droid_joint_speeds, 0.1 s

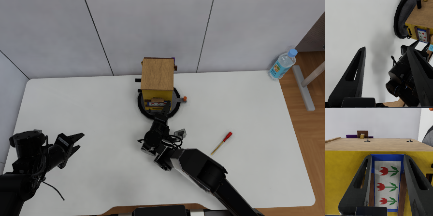R joints 51 140 -75 -73 -76 83, 436 -48 111, 90 -43 0, 0 0 -100, 41. L joints -2 77 -61 30 -22 -60, 289 258 180, 61 -39 -70, 51 -48 71, 54. Camera 72 -12 879, 42 -1 -91, -5 -100 -1

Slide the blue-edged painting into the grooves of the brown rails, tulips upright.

[0.02, 0.04, -0.10, 0.05, -0.02, -0.01, 1.00, 0.00, 0.00, 0.00, 0.00, 0.00, 0.00, 0.44]
